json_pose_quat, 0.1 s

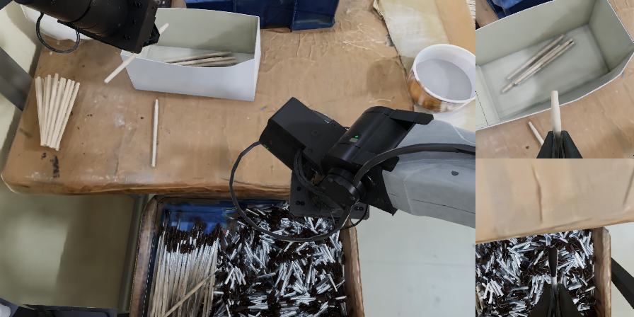R 210 -101 42, 15 -5 -99, -7 -100 4, 4. L 402 158 187, 44 -28 -85, -43 -90 7, 5. Camera 59 10 553, 39 4 -92, 4 -100 -2
{"right": {"position": [0.210, -0.101, 0.042], "rotation": [0.024, 0.996, -0.034, 0.076], "gripper": 0.004}, "left": {"position": [0.402, 0.158, 0.187], "rotation": [0.094, 0.940, -0.204, 0.255], "gripper": 0.005}}

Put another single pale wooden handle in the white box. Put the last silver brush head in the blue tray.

{"right": {"position": [0.188, -0.085, 0.047], "rotation": [0.018, 0.994, -0.048, 0.101], "gripper": 0.000}, "left": {"position": [0.422, 0.137, 0.214], "rotation": [0.126, 0.909, -0.287, 0.273], "gripper": 0.000}}
